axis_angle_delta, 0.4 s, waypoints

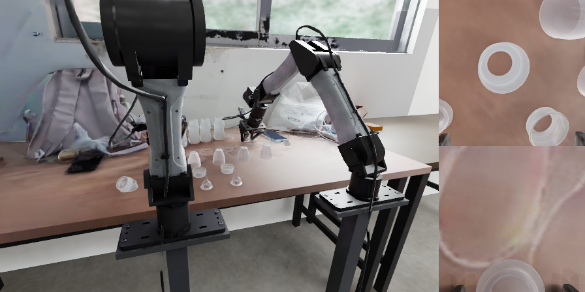R 525 -128 15, 47 9 -88, 19 -98 0, 49. L 214 223 105, 31 -5 -95, 83 -48 29, 61. Camera -369 230 324, 91 -23 -34, -24 -97 0

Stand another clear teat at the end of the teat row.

right position: 0.0 0.0 0.0; gripper: 4.8
left position: -1.1 7.1 0.8; rotation: -0.41 0.13 0.90 37.6; gripper: 6.0
